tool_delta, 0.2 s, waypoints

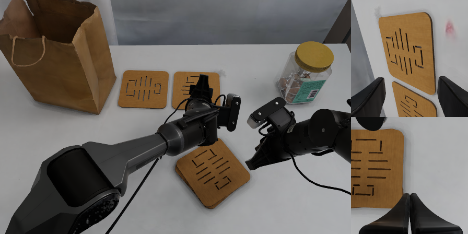R 185 612 302, -27 91 30, 82 6 56, 0. L 51 644 452, 3 69 73, -15 72 -68, 55. Camera 721, -1 84 54, 100 1 0

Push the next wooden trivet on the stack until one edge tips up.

R499498500499501503500 L500502495497502495501
